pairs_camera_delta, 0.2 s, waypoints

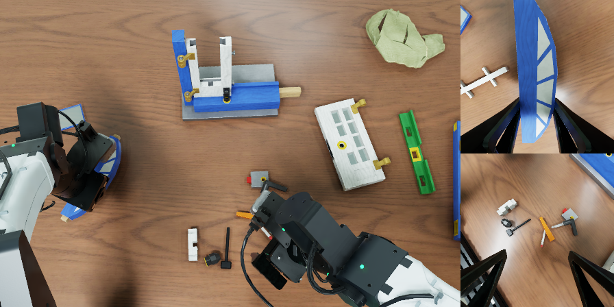R 74 138 804, -41 -1 91, 62 -73 27, 91. L -260 65 878, 8 21 97, 90 41 -17, 43. Camera 901, 0 -34 -94

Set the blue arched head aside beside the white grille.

R: position x=+1 y=+0 z=+0 rotation rx=+0.1 ry=+0.5 rz=+0.2 | L: position x=+5 y=+2 z=+6 rotation rx=+1.6 ry=+1.4 rz=+4.1 grip=-43
